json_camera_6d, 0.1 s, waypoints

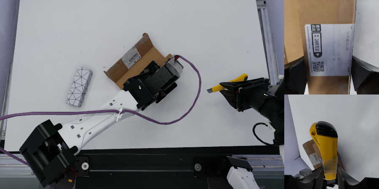R 273 -25 597, -19 -47 86, 21 84 50, 22. L 40 -45 715, 26 -35 90, 70 71 7, 70. Camera 749, 0 -19 -98
{"right": {"position": [0.273, -0.025, 0.597], "rotation": [0.959, -0.275, 0.062, 0.208, 0.838, 0.504], "gripper": 0.022}, "left": {"position": [0.040, -0.045, 0.715], "rotation": [0.661, -0.613, -0.432, 0.704, 0.707, 0.073], "gripper": 0.070}}

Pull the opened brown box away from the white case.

{"right": {"position": [0.273, -0.024, 0.598], "rotation": [0.961, -0.270, 0.061, 0.204, 0.840, 0.503], "gripper": 0.017}, "left": {"position": [0.046, -0.044, 0.716], "rotation": [0.649, -0.621, -0.439, 0.718, 0.692, 0.083], "gripper": 0.059}}
